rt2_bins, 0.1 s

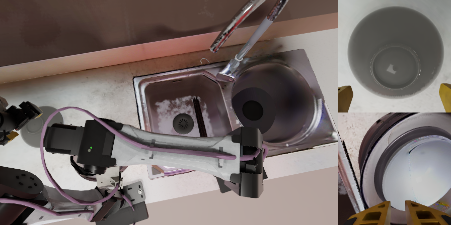R 162 163 177, 4 24 -97, 17 95 25, 15. L 340 452 99, 13 8 -99, 50 -87 0, 89. Camera 98 3 699, 22 -7 -97, -29 -96 0

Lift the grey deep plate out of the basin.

0 128 127 134 129 128 128 218 128 128 125 128 128 128 18
